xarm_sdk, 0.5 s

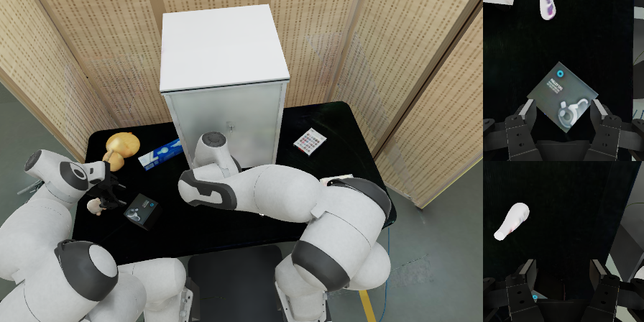R 311 93 225, -4 28 -96, -99 -16 -1, 56. L 333 378 234, 5 -38 -92, -99 -13 0, 56. Camera -158 -39 1191, 52 -4 -85, -11 -99 -2
right.set_servo_cartesian([310.8, 93.1, 225.1, -179.6, 16.1, -80.7])
right.set_gripper_position(560)
left.set_servo_cartesian([333.3, 378.2, 233.6, -179.8, -22.8, -82.7])
left.set_gripper_position(560)

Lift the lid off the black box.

right.set_servo_cartesian([327.6, 189.1, 183.4, -180.9, 21.4, -80.2])
left.set_servo_cartesian([332.3, 410.1, 190.2, -180.6, -28.6, -80.4])
